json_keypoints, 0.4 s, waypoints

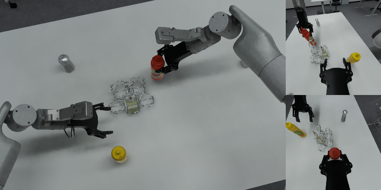R 525 -120 140, 3 70 -71, 100 -6 -1, 40. L 376 89 142, -10 -81 -57, -99 13 -1, 69. Camera 172 23 1030, 28 -7 -96, -24 -97 0
{"right": {"points": [520.5, -204.3, 225.6, 494.5, -118.1, 140.8, 554.6, -121.7, 140.0]}, "left": {"points": [387.6, 187.0, 210.2, 331.8, 94.9, 141.0, 420.1, 83.6, 142.1]}}

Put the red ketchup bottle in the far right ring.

{"right": {"points": [527.5, -193.9, 282.4, 487.4, -113.7, 198.3, 540.7, -105.2, 198.3]}, "left": {"points": [332.0, 208.6, 234.6, 267.5, 132.7, 153.9, 355.0, 111.4, 154.3]}}
